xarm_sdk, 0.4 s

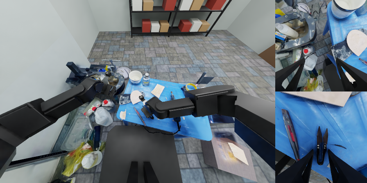R 366 -53 14, 1 0 -100, 60 -80 0, 40. L 502 223 99, 39 -17 -91, -39 -92 0, 86. Base. Camera 218 25 568, 50 0 -87, 1 -100 0
right.set_servo_cartesian([365.7, -52.8, 14.4, 179.7, -0.5, 36.8])
right.set_gripper_position(344)
left.set_servo_cartesian([502.3, 222.6, 98.7, 180.0, -24.9, -23.1])
left.set_gripper_position(732)
base.move(0.0, 0.0, 0.0)

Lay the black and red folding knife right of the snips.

right.set_servo_cartesian([355.8, -56.9, 25.8, 179.8, 1.8, 36.1])
right.set_gripper_position(357)
left.set_servo_cartesian([502.4, 222.3, 98.7, 180.0, -25.0, -23.1])
left.set_gripper_position(744)
